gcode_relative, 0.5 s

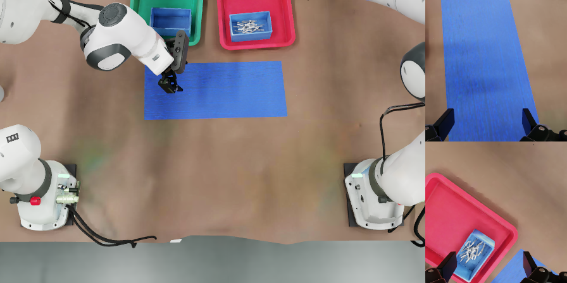R 557 -271 234, -1 3 -100, -76 -65 -1, 87. L 315 85 127, -7 -40 -91, -99 14 1, 88. Camera -158 -23 1257, 23 1 -97, 0 -100 -1

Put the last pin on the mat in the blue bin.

T1 G91 G1 X-0.1 Y-1.8 Z1.1 A-0.1 B0.1 C2.0 S87.6
T2 G91 G1 X0.0 Y-0.4 Z8.5 A4.7 B-0.6 C0.0 S87.4
